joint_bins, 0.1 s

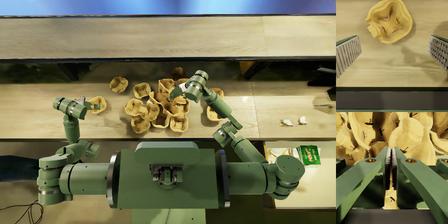R joints 150 -112 49 74 36 -107 -146, 455 -24 176, 15 34 -93, 49 -84 -23, 2. L joints -109 -87 109 -139 -5 139 -23, 400 434 161, 32 0 -95, -1 -100 0, 85. Camera -40 -5 1270, 35 0 -94, 0 -100 -1

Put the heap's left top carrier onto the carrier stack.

130 125 121 130 121 120 137 3 128 128 128 128 128 128 128 255
